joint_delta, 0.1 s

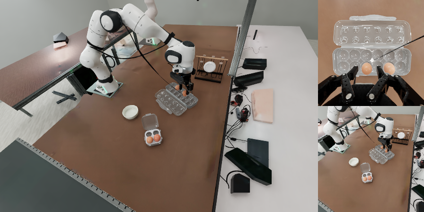R joints 25 41 -17 -93 12 129 123, 672 126 57, -2 -3 -100, -88 48 1, 62. Camera 867 -589 752, -35 56 -76, 90 42 -11

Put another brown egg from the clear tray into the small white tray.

R493516510504514526494501
